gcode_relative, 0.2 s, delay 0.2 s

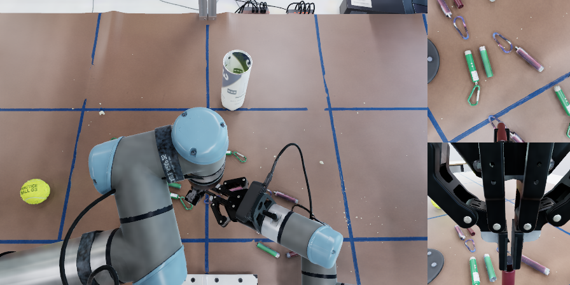R 322 -15 85, 46 78 -43, 86 -51 0, 12. L 327 -7 142, 0 0 -100, 86 -51 0, 8. Camera 186 -20 795, 35 -1 -94, -2 -100 1

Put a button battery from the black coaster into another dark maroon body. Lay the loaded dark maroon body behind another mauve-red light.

T1 G91 G1 X0.0 Y0.0 Z0.0 A0.0 B0.0 C0.0 S0.0
T2 G91 G1 X0.0 Y0.0 Z0.0 A0.0 B0.0 C0.0 S0.0
